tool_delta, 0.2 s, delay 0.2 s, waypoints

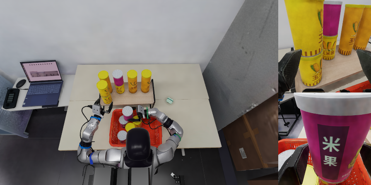R -63 978 398, -98 18 -3, -3 0 100, 66. L -207 883 451, 33 0 94, 94 -1 -33, 81. Camera 1174, 1 86 51, 100 -1 0

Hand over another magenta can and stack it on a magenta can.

R495499511499500500487 L500475505507499501501
